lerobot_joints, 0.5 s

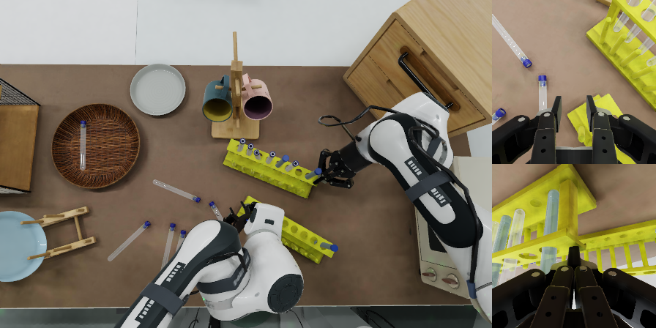R joints 1 24 2 -98 33 95 49, 543 -193 104, -39 54 -75, -82 -58 1, 0. L joints -18 6 -30 -123 37 129 -97, 465 40 117, 40 23 -89, 46 -89 -2, 32. Camera 464 36 897, 16 -3 -99, -1 -100 2
{"right_j1.pos": 1.5, "right_j2.pos": 23.8, "right_j3.pos": 2.0, "right_j4.pos": -97.9, "right_j5.pos": 33.0, "right_j6.pos": 95.1, "right_j7.pos": 49.1, "right_grip.pos": 0, "left_j1.pos": -18.4, "left_j2.pos": 5.9, "left_j3.pos": -30.2, "left_j4.pos": -123.3, "left_j5.pos": 37.4, "left_j6.pos": 129.4, "left_j7.pos": -97.5, "left_grip.pos": 36}

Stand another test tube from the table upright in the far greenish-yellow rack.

{"right_j1.pos": 1.8, "right_j2.pos": 24.1, "right_j3.pos": 1.9, "right_j4.pos": -99.2, "right_j5.pos": 32.7, "right_j6.pos": 97.2, "right_j7.pos": 48.6, "right_grip.pos": 0, "left_j1.pos": -10.9, "left_j2.pos": 4.1, "left_j3.pos": -26.9, "left_j4.pos": -127.5, "left_j5.pos": 6.7, "left_j6.pos": 132.5, "left_j7.pos": -69.6, "left_grip.pos": 39}
